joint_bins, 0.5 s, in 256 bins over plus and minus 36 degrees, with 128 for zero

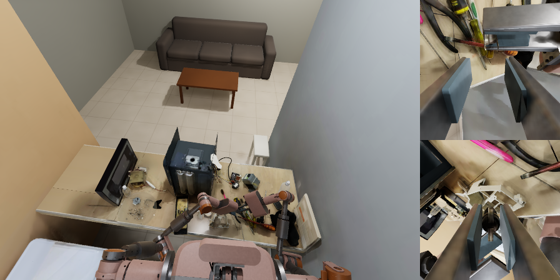R joints 121 -95 -81 -86 40 116 56, 416 -127 129, -4 71 -71, -68 -54 -50, 15. L joints -107 -104 143 -102 -27 83 -65, 384 -100 144, 4 -70 -71, 4 -71 71, 29. Camera -68 56 1307, 66 3 -75, 7 -100 2

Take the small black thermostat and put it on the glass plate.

128 128 128 128 128 128 128 0 113 137 140 143 117 110 117 71
